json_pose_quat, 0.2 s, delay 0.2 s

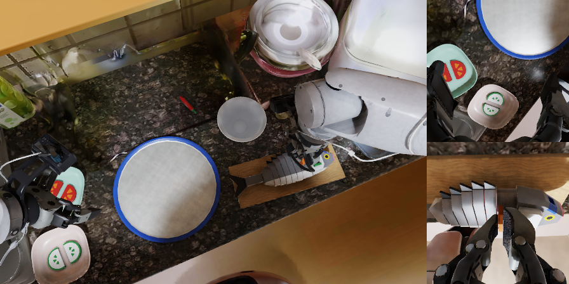R 366 -274 87, -11 0 -99, -8 -100 1, 6. L 434 208 177, 22 -43 -88, -82 -57 7, 103. Camera 238 -5 812, 31 -12 -94, -35 -94 0
{"right": {"position": [0.366, -0.274, 0.087], "rotation": [0.001, 0.998, -0.041, -0.054], "gripper": 0.006}, "left": {"position": [0.434, 0.208, 0.177], "rotation": [0.146, 0.861, -0.443, 0.202], "gripper": 0.103}}

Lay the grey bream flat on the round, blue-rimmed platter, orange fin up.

{"right": {"position": [0.379, -0.214, 0.094], "rotation": [0.001, 0.998, -0.046, -0.053], "gripper": 0.000}, "left": {"position": [0.430, 0.189, 0.164], "rotation": [0.193, 0.804, -0.509, 0.241], "gripper": 0.102}}
